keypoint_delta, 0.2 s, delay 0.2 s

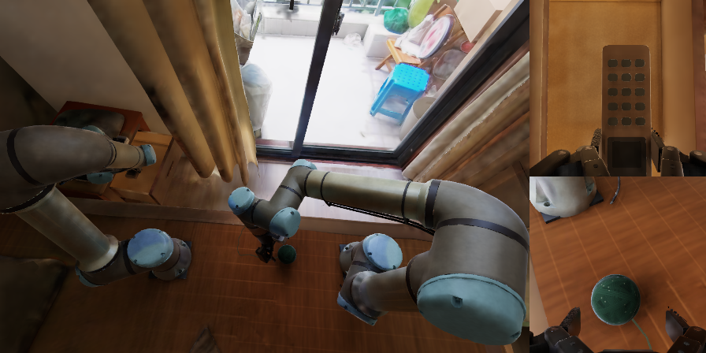R 73 901 190, 40 89 -24, -51 0 -86, 88. L -583 1006 566, 2 99 13, 99 0 -17, 50. Camera 1349, 2 88 47, 100 -2 0

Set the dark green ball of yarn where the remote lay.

R507507504 L500517500459500507539500494
